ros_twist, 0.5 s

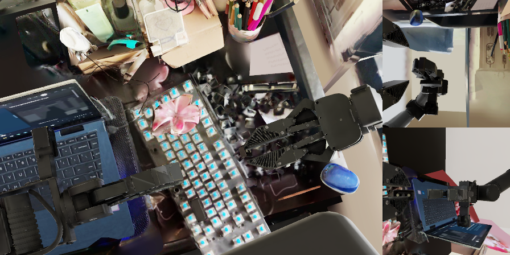R 246 -84 212, 0 93 -38, 100 0 0, 17. L 246 34 210, 0 -100 0, 0 0 100, 55. Camera 160 40 1065, 17 -5 -98, -31 -95 0

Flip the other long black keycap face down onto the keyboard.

right_twist: {linear: {x: -0.001, y: 0.038, z: -0.003}, angular: {x: 0.30, y: 0.01, z: 0.00}}
right_gripper: {position: 0.000}
left_twist: {linear: {x: 0.000, y: -0.038, z: 0.001}, angular: {x: 0.00, y: 0.00, z: 0.00}}
left_gripper: {position: 0.055}
